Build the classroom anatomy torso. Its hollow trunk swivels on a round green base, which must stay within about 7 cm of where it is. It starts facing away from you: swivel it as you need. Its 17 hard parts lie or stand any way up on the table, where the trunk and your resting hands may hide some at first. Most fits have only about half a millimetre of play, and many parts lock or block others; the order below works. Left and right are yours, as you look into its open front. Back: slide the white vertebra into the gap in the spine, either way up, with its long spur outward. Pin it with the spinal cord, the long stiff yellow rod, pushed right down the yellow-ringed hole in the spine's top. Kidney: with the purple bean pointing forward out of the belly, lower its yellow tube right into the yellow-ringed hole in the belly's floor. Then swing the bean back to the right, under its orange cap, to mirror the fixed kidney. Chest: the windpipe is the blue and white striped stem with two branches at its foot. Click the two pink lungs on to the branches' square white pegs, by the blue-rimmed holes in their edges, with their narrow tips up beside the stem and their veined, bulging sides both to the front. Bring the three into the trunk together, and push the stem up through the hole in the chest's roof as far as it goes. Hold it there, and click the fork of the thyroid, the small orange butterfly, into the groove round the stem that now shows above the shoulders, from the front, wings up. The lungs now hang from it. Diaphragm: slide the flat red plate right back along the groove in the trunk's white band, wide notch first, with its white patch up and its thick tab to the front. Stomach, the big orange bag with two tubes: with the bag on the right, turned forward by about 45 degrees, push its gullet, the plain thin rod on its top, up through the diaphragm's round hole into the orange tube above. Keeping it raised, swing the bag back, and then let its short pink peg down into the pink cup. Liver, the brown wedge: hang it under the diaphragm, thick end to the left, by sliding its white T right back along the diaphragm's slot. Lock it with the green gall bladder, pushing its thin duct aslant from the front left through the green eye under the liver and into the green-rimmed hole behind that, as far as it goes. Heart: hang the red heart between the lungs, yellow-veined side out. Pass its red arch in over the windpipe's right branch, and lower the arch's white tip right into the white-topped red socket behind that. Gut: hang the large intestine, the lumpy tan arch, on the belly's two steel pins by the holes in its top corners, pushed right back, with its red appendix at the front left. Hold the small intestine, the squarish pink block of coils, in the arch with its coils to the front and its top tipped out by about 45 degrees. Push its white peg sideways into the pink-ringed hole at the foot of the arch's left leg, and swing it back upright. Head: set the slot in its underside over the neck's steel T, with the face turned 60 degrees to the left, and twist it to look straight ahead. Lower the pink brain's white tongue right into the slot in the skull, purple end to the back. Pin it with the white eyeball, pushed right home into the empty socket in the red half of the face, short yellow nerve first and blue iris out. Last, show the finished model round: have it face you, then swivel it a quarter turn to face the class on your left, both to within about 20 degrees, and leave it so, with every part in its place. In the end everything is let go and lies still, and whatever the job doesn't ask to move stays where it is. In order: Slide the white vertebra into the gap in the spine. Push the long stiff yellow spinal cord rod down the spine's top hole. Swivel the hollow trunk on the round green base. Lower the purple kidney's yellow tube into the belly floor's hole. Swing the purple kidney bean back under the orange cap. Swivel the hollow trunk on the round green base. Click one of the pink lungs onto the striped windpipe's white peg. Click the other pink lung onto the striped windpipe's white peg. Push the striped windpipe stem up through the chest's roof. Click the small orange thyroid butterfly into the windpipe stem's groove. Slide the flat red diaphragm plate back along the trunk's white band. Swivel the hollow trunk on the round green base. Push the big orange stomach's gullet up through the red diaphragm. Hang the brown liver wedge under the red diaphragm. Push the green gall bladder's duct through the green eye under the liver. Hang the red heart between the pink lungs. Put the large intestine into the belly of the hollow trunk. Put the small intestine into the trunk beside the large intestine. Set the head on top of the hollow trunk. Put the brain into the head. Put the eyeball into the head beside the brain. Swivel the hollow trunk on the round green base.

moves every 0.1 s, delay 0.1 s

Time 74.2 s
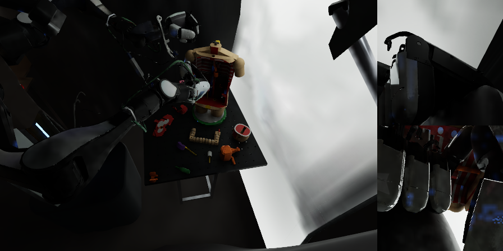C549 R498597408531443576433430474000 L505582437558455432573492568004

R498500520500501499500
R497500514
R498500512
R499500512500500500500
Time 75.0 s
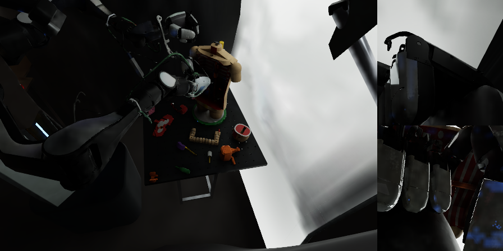C549 R500598415534443575432430478000 L505582437558455432573492568005

R499499509
R497500506
R497500504
R497500503
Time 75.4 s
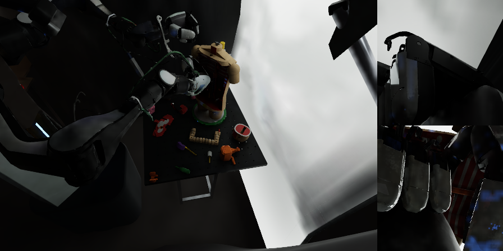C549 R501597417534443574432430478000 L505582437558455432573492568005

R498500503
R498500503
R497500503
R498500502
hold
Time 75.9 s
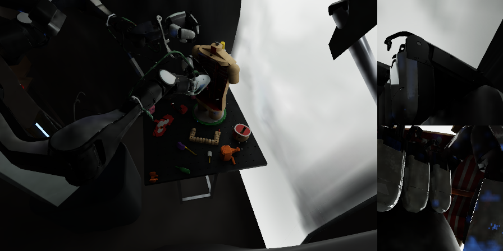C549 R501597417534442574432431477000 L505582437558455432573492568005

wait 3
R497503495
R495507490
R496509487
R501508487
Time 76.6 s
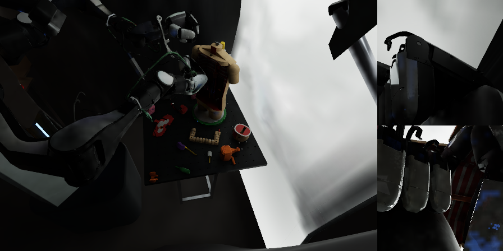C549 R497598418531441575432431474000 L505582437558455432573492568005

R505506487498503500500
R505505487499503500500
R503506488
R503507488
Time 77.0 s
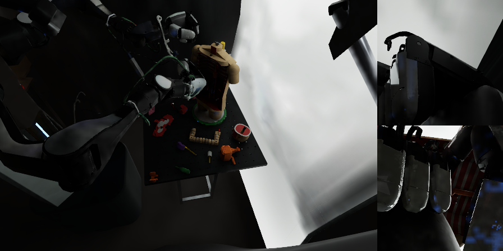C549 R496600415532441575432431475000 L505582437558455432573492568005

R503506488
R503506488
R504504490
R505503493
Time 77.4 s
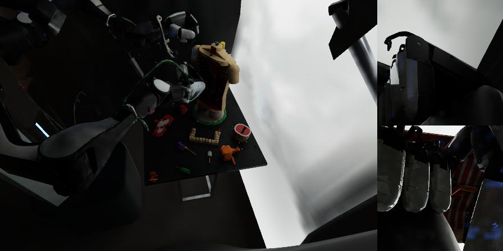C549 R495601413532442575432431475000 L505582437558455432573492568005

R505501495
R505501495
R505501495
R505501495
R504501496
R503501497
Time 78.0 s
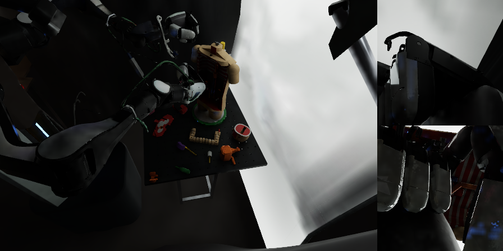C549 R496602412532442575432431476000 L505582437558455432573492568005

R502501498
hold
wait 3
R505496496502505505540
R511492492504510511540
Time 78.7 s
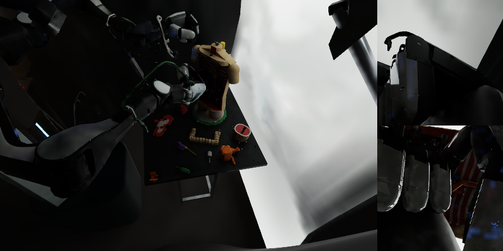C549 R497602411535442574433430477003 L505582437558455432573492568005

R513491489506512513540
R512492489506511513537
R511497489505511513527
R512498488505512514518
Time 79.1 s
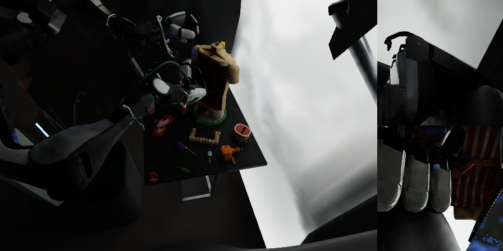C549 R502600407556445563443420481040 L505582437558455432573492568005

R511500489504511514511
R511501489504511514508
R511503488504511514506
R510505488504511514505
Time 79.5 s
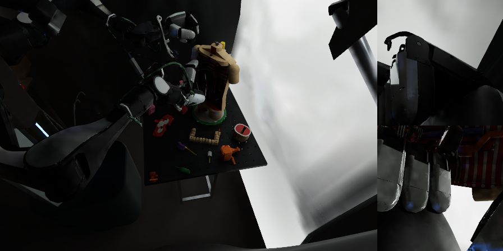C549 R507601402575455549457411484050 L505582437558455432573492568005

R509507488503511515505
R509508489503511515505
R508509490503511515505
R508511490503510515505
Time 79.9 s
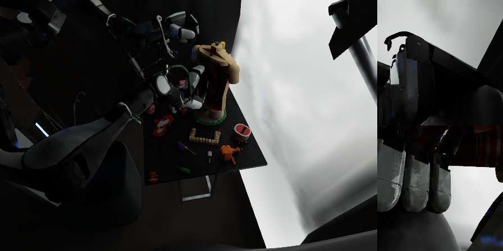C549 R510604397589471534475404485051 L505582437558455432573492568005

R507512490502510515500
R507512490502511515500
R506513491502510515500
R504514493502510515500
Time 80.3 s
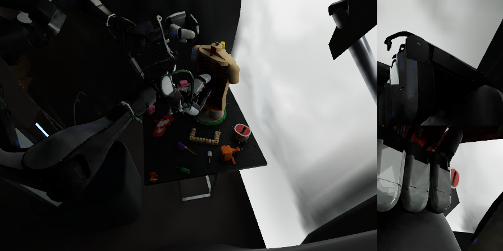C549 R513610392598490519493401485051 L505582437558455432573492568005

R504515493502510515500
R502515494502509515500
R502515494502510515500
R502515494501510516500
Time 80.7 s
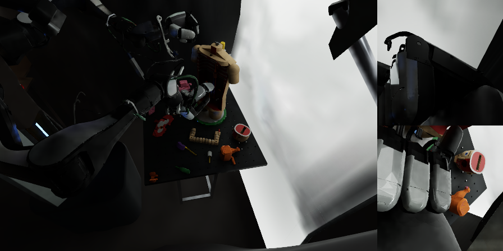C549 R514616388599511504512402482051 L505582437558455432573492568005

R500515496501509516500
R500515497502510516500
R499515498501510515500
R499515499501509515500
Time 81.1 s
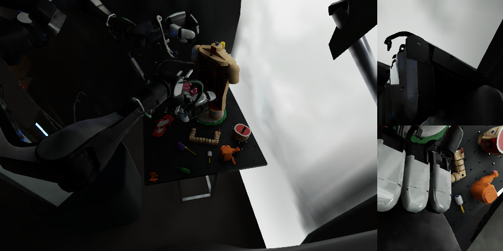C549 R514623385594533490531408477051 L505582437558455432573492568005

R498514500501509516500
R497514500501510516500
R497513501501509516500
R496513503501508515500
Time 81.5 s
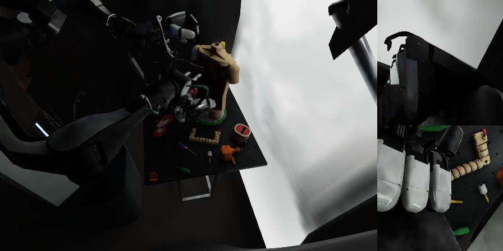C549 R513629383582553478547417470051 L505582437558455432573492568005

R498508503501506509500
R498506504501505508500
R497507503501505510500
R497508503501506510500
